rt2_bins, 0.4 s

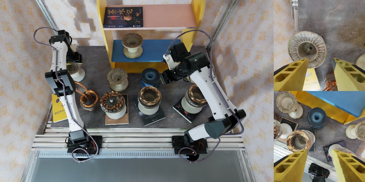R 272 -174 282, 35 16 -92, 43 -90 0, 56. L 485 411 146, 21 6 -97, 9 -100 -4, 54. Camera -177 -13 949, 48 1 -87, 0 -100 -1

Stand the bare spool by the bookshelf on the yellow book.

0 128 128 128 128 128 128 101 129 129 127 128 128 128 107
